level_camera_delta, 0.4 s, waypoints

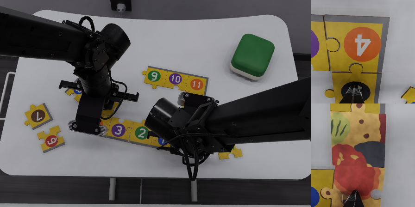R 83 696 224, 3 96 28, 98 2 -20, 0. L -110 694 317, 0 100 0, -98 0 21, 0. Camera 711, 2 91 42, 100 -2 0

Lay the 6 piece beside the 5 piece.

R507509493496502499500 L475479484500452500565
